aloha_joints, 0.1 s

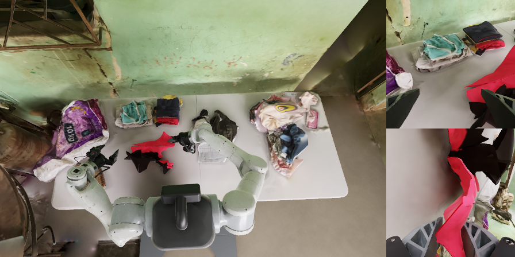R joints -45 -60 20 -79 -67 -42 5, 420 86 90, 5 82 -56, -20 56 80, 20. L joints 102 -73 -140 -114 19 37 -83, 349 405 191, 73 -31 -61, -39 -92 -1, 80. Camera -2 -40 1321, 37 -1 -93, -4 -100 -1
[1.787, -1.268, -2.443, -1.985, 0.326, 0.650, -1.455, 1.00, -0.786, -1.039, 0.358, -1.380, -1.167, -0.738, 0.079, 0.25]

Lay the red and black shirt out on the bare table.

[1.787, -1.268, -2.443, -1.985, 0.326, 0.650, -1.455, 1.00, -0.778, -1.047, 0.349, -1.352, -1.185, -0.735, 0.053, 0.00]
